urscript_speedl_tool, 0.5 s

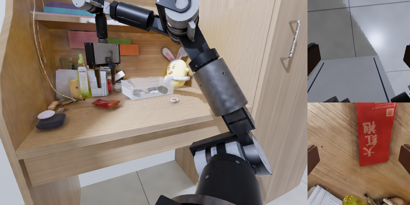R -209 115 643, -3 100 3, -51 2 -86, 73. L -355 315 -153, -3 100 -5, 28 -4 -96, 74. Base. Head -62 17. Camera 215, 0 31 95, 100 1 0

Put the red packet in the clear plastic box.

speedl(in_tool([0.004, 0.050, 0.018, -0.04, 0.08, -0.08]), a=5) # right
rq_move(1) # right
speedl(in_tool([0.000, 0.000, 0.000, 0.00, 0.00, 0.00]), a=5) # left
rq_move(0) # left
set_base([0.000, 0.000, 0.004])
set_head([0.00, 0.00])
